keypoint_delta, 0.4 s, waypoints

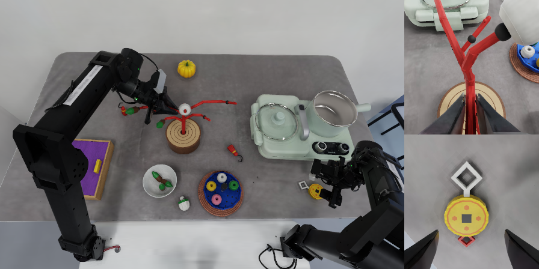R 443 714 182, 2 100 0, 46 -1 89, 64. L -64 573 385, 77 64 -8, -10 0 -100, 8. Camera 770, 4 89 46, 100 -4 0

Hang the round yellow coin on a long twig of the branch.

R499513496498500503493502496 L502505499493507508492507492
